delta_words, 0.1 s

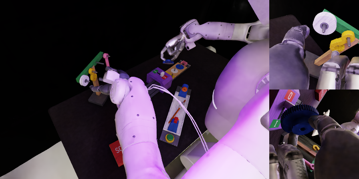R 190 543 704, -20 61 -77, 77 -39 -51, 30, tips -57 -75 197, -51 -111 197, -28 -77 100, -9 -79 93, 10 -87 83. L -161 457 450, -93 7 35, 35 26 90, 58, tips -57 63 199, -55 131 200, -23 75 103, -3 77 97, 16 85 87. Camera 703, 0 75 66, 100 1 0

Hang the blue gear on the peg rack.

R left 32 up 47 near 24 tipnear 11 ccw 4 tipleft 5 close 30i500500500l500500500 L right 0 open 3t500500500i500500500l500500500
